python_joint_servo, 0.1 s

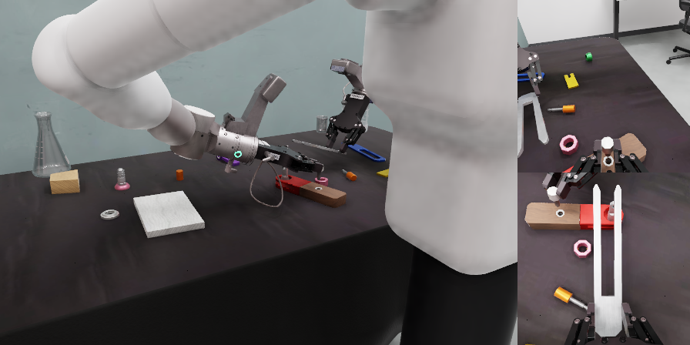R joints 86 24 -140 -31 78 -35 80, 514 -193 62, -19 61 -77, 95 30 1, 34. L joints -63 33 100 -69 -57 -19 -51, 392 -52 69, -20 -92 -34, -98 21 0, 15. Camera -321 454 366, 83 -44 -34, -46 -89 0
right.servo_j([1.502, 0.421, -2.441, -0.536, 1.356, -0.613, 1.390])
right.gripper.move(0.034)
left.servo_j([-1.098, 0.571, 1.744, -1.209, -0.990, -0.328, -0.892])
left.gripper.move(0.015)

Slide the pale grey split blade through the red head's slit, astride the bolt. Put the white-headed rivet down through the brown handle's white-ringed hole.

right.servo_j([1.504, 0.419, -2.457, -0.535, 1.374, -0.615, 1.390])
right.gripper.move(0.000)
left.servo_j([-1.094, 0.565, 1.745, -1.199, -0.989, -0.334, -0.895])
left.gripper.move(0.000)
